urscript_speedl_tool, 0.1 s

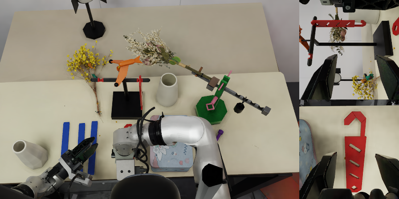R -73 812 214, 0 100 0, -100 0 -4, 49. L -173 752 240, 71 1 70, -1 100 0, 49. Camera 864, 0 89 46, 100 1 0

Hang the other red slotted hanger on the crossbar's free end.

speedl(in_tool([-0.004, 0.001, 0.057, 0.00, -0.02, -0.01]), a=5) # right
rq_move(103) # right
speedl(in_tool([0.000, 0.000, 0.000, 0.00, 0.00, 0.00]), a=5) # left
rq_move(104) # left
